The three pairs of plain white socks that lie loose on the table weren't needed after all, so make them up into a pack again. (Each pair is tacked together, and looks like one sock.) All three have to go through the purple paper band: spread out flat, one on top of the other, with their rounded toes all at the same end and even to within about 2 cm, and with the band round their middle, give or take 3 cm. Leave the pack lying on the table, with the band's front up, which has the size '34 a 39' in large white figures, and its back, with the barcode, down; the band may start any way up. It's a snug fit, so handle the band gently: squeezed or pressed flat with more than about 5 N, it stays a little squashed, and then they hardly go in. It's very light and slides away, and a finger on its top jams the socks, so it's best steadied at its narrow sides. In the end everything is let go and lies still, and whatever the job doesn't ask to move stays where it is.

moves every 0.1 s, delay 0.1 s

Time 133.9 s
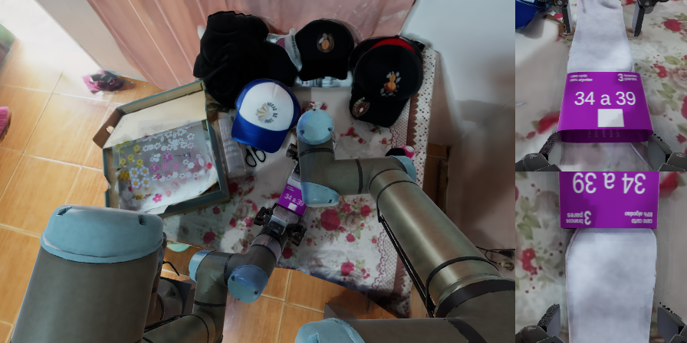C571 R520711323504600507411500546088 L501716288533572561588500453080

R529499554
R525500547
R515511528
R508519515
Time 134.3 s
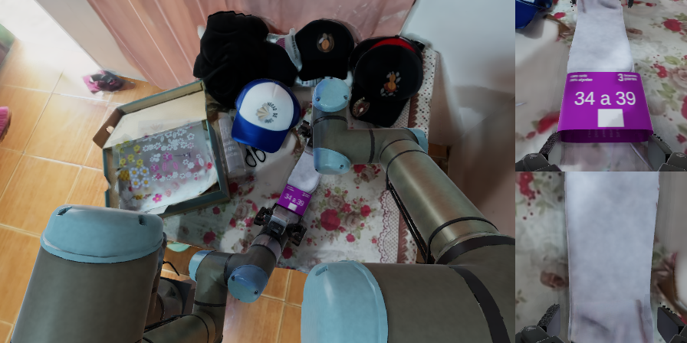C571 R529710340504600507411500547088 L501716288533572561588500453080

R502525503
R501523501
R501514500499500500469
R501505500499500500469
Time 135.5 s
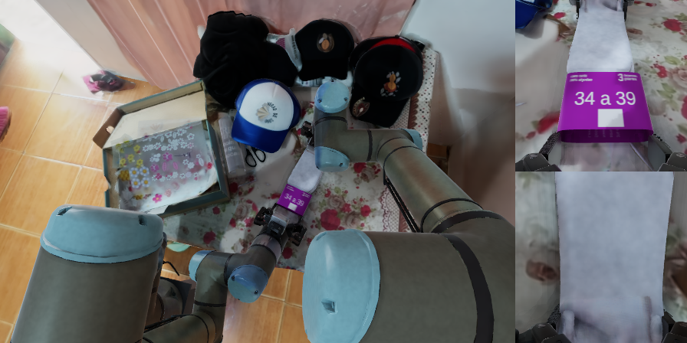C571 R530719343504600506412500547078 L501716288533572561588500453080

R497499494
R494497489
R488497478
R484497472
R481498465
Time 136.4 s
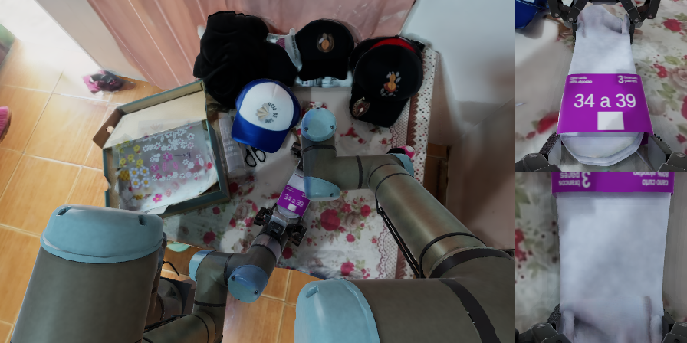C571 R521718324504600506412500547078 L501716288533572561588500453080

R480498463
R484499470
R486499477
R493499489
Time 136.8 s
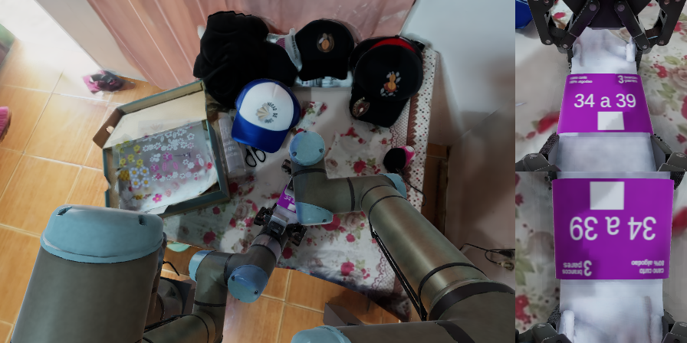C571 R514718312504600506412500547078 L501716288533572561588500453080

R496498496
hold
hold
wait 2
R500499501500499500514 L497493494500501500507
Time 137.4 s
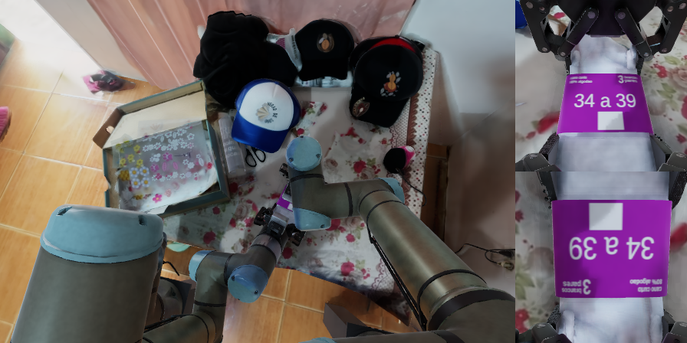C571 R513718309504600506412500547078 L501716288533572561588500453080

R500499501500499500510 L495487489500501500507
R500491500500500500510 L491468481500500500507
R500482500500500500505 L489455478
R500465500499500501500 L487443472
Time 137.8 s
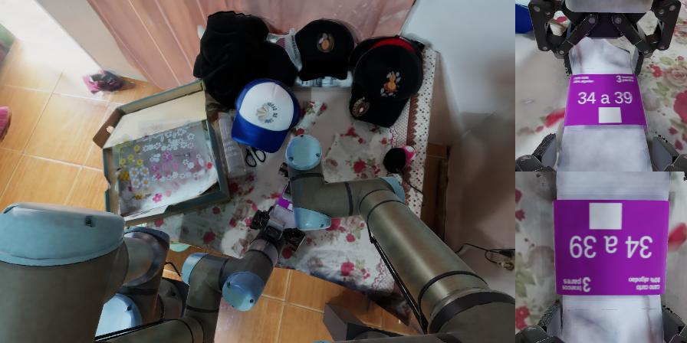C571 R513716310504600506412500547088 L498709283532573561588500453087

R500455500497500502500 L485444469
R500441500494500504500 L488456474
R500435500492500504500 L492468481
R500433500491500505500 L497486491
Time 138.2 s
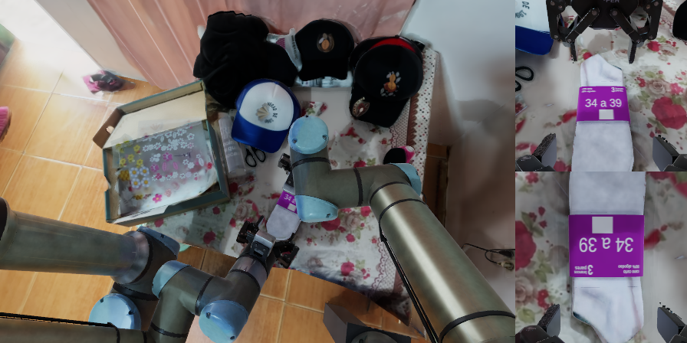C571 R513699309501600501412500547088 L493691274532572561588500453087

R500437499491500505500 L499493496
R500454499493500504500
R500467500495500503500
R500486500
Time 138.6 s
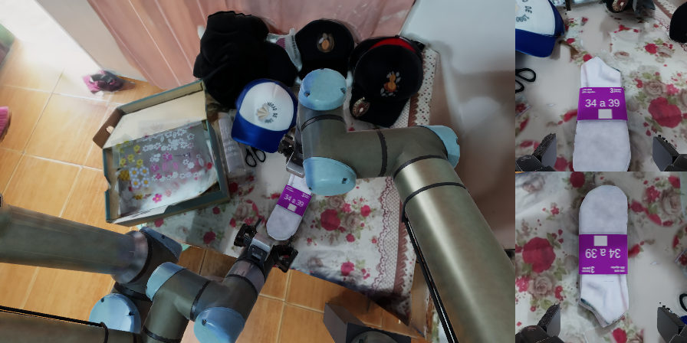C571 R512678309495599491412500547088 L493688272533572561588500453087

R501494500
hold
hold
hold
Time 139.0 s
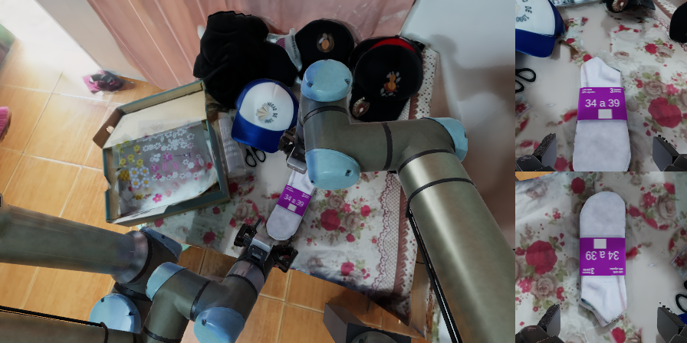C571 R512675309494599490412500547088 L493688272533572561588500453087

hold
hold
hold
hold
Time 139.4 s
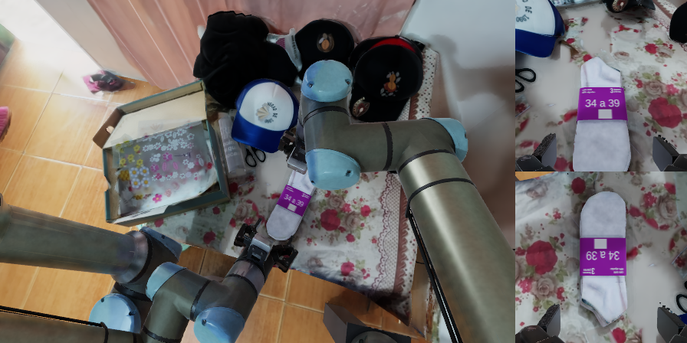C571 R513675309494599489412500547088 L493688272533572561588500453087

hold
hold
hold
hold
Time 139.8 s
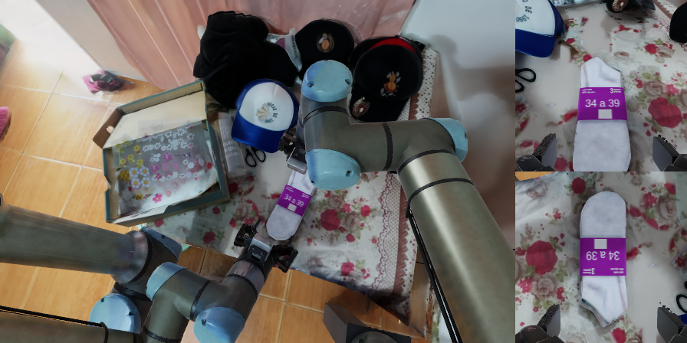C571 R513675309494599489412500547088 L493688272533572561588500453087

hold
hold
hold
hold
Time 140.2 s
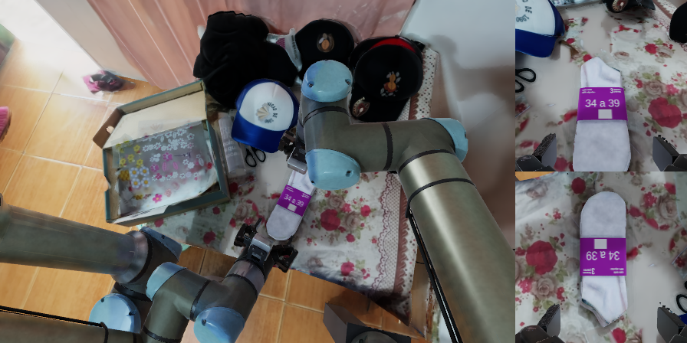C571 R513675309494599489412500547088 L493688272533572561588500453087

done
